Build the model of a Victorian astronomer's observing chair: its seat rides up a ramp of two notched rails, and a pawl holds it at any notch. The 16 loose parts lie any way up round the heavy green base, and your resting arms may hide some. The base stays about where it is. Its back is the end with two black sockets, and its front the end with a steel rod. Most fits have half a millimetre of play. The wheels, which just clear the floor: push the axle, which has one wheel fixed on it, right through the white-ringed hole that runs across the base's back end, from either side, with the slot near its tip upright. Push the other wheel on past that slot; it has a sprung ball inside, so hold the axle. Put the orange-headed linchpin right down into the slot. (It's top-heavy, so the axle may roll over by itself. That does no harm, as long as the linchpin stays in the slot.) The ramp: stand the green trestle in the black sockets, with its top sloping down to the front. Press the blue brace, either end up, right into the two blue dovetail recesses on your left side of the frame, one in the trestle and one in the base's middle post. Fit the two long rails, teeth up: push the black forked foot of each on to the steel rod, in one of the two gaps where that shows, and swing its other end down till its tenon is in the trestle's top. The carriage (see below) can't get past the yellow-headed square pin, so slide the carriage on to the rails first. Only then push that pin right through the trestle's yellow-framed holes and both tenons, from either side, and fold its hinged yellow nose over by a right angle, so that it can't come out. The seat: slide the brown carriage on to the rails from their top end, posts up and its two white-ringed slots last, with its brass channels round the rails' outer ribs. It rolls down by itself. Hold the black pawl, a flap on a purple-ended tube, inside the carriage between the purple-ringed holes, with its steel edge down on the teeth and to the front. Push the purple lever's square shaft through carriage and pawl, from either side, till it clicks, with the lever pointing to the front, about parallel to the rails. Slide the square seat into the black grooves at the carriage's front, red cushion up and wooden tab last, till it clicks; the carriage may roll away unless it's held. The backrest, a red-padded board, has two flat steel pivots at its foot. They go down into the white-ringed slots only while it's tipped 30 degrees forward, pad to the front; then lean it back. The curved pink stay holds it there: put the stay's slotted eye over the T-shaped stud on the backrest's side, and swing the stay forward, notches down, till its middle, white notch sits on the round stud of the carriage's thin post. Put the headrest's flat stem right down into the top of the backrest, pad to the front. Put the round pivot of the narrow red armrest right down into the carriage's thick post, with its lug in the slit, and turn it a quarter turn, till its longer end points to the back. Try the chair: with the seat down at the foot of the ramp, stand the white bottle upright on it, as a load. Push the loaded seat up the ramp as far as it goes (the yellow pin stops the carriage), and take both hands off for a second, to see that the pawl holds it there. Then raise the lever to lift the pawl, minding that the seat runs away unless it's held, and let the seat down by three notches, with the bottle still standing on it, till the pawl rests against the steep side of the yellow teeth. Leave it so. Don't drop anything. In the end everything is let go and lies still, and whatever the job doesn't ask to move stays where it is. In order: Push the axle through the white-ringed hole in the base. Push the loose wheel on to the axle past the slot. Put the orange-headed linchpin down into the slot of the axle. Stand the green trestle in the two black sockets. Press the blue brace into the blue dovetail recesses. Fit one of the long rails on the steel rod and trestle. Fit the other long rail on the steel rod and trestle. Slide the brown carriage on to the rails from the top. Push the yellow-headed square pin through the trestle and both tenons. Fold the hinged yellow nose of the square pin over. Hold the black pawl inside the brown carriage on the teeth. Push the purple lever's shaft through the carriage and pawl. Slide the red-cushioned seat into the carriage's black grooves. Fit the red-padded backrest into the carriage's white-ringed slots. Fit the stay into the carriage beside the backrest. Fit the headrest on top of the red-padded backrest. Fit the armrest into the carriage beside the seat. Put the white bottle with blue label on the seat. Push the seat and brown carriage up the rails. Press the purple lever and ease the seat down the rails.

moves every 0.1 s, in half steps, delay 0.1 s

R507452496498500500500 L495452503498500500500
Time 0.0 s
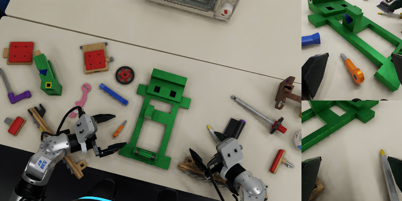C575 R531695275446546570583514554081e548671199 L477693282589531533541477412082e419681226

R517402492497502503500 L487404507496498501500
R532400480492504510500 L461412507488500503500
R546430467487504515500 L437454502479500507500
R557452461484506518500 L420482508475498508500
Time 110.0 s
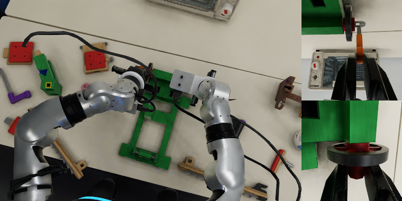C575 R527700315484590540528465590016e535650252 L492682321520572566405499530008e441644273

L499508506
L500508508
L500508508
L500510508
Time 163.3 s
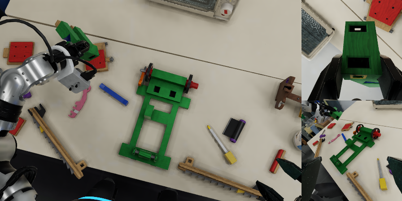C575 R555648255432525569571546553081e557642192 L457667330532572562422557475037e420644264

L563462506482488457490
L562464502481490459490
L563468496479494460490
L566470491477496460490
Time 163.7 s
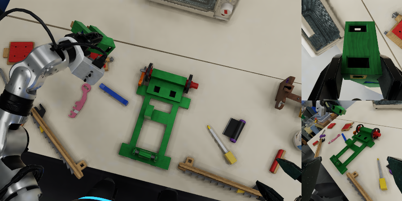C575 R555648255432525569571546553081e557642192 L467662331545569556440570461037e426645268

L566472485473500463490
L566472483472502465490
L567476477470504466490
L566480475470504468490
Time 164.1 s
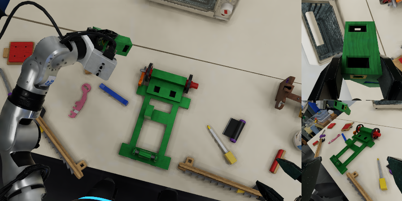C575 R555648255432525569571546553081e557642192 L478659329559568544456573447037e431645270

L567488471468508468490
L569494468469510470490
L566502465467510471490
L565506463467510473490
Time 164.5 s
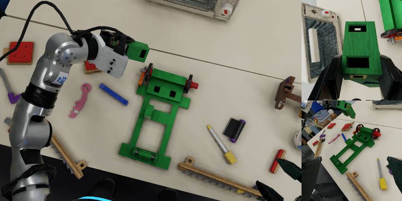C575 R555648255432525569571546553081e557642192 L489659324572563529467567433037e436647272

L563512459465512473490
L561514460466512475490
L558514458466512475490
L552512459468512478490
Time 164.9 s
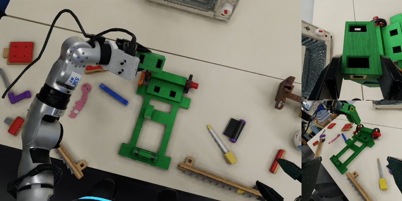C575 R555648255432525569571546553081e557642192 L499663318582556512473555421037e441650272

L540506468478510484490
L530508477485508489490
L524514480490506492490
L523516483492506492490
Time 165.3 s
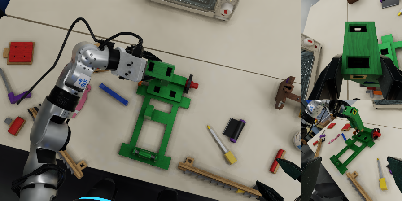C575 R555648255432525569571546553081e557642192 L503666314586551502475546415037e443653272

L521512485494506493490
L519508485496506493490
L517506486499506494490
L517506486499506494490
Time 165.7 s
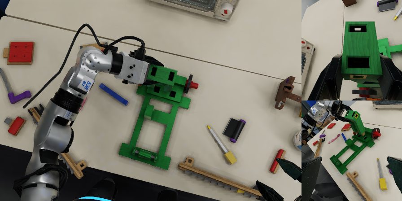C575 R555648255432525569571546553081e557642192 L505669312587549499476542413037e444655271

L519504485499506494490
L518504488499506494490
L514498491501506496490
L512494491502506498490
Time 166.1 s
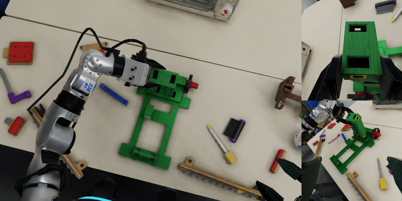C575 R555648255432525569571546553081e557642192 L506671311589546497476541412037e445656271

L510494492502506500490
L512494491504506499490
L512494491504506499490
L512494491504506499490
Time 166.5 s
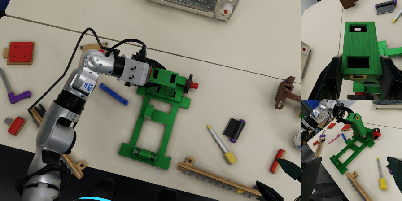C575 R555648255432525569571546553081e557642192 L506671312589546497476540412037e445656271

L512494491504506499490
L510494492504506499490
L512494491
L512494491
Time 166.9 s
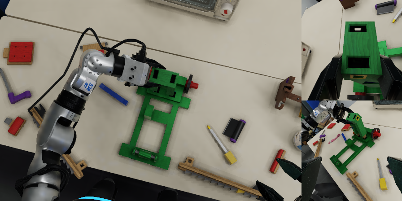C575 R555648255432525569571546553081e557642192 L506671312589546497476541412037e445656271

L512494491
L512494491
L512494491
L508494492
L505494495
